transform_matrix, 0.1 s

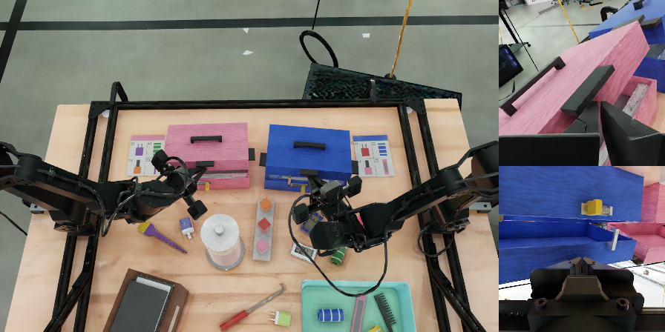R 82 -128 117, 87 44 -24, -45 89 -1, 0. L 99 141 131, 66 -67 -34, -75 -60 -28, 0. Camera -304 13 1033, 42 1 -91, 0 -100 -1
right matrix: -0.206 -0.454 0.867 0.082 -0.121 0.891 0.437 -0.128 -0.971 -0.015 -0.239 0.117; gripper: 0.000
left matrix: 0.016 -0.750 0.661 0.099 -0.436 -0.600 -0.671 0.141 0.900 -0.278 -0.337 0.131; gripper: 0.000

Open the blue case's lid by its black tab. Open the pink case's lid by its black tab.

right matrix: -0.245 -0.507 0.826 0.104 -0.161 0.862 0.481 -0.130 -0.956 -0.015 -0.293 0.156
left matrix: 0.069 -0.778 0.625 0.124 -0.459 -0.581 -0.672 0.143 0.886 -0.240 -0.397 0.170
